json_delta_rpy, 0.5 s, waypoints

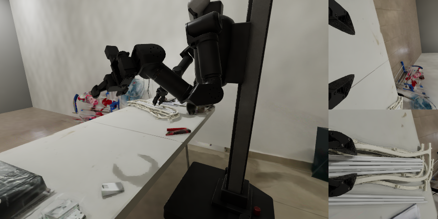R 484 -179 63, 47 -17 -87, -33 -94 0, 46. L 380 455 255, 77 -29 -57, -37 -93 -3, 92. Camera -223 1008 421, 45 -85 -28, -88 -47 0

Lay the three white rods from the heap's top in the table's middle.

{"right": {"position": {"x": 0.0, "y": -0.4, "z": -18.9}, "rotation": {"roll": 0.1, "pitch": 0.0, "yaw": 0.1}, "grip": 0.50}}
